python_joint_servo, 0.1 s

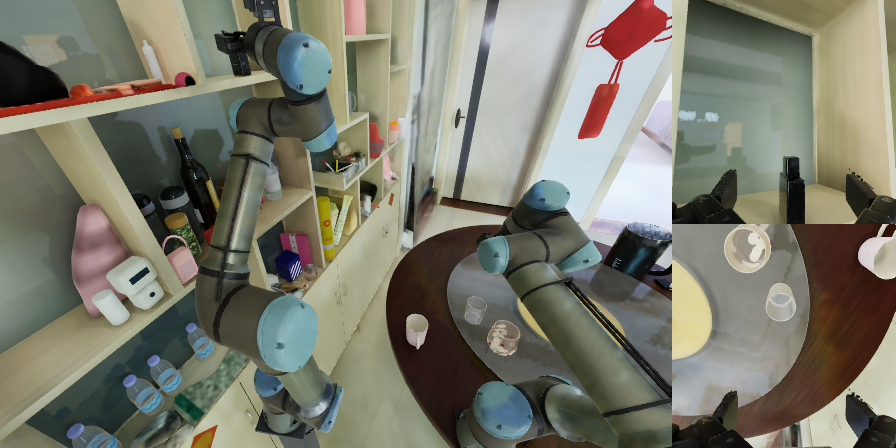R joints -71 -54 -113 -78 82 18, 374 -359 411, 45 1 -89, 0 100 1, 88. L joints -104 -82 -49 -29 143 197, 322 309 1037, 74 64 20, 65 -76 0, 87. Camera -357 -14 996, 81 19 -55, 17 -98 -9
right.servo_j([-1.237, -0.946, -1.968, -1.359, 1.425, 0.311])
right.gripper.move(0.088)
left.servo_j([-1.813, -1.425, -0.863, -0.510, 2.502, 3.438])
left.gripper.move(0.087)

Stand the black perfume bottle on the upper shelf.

finish()
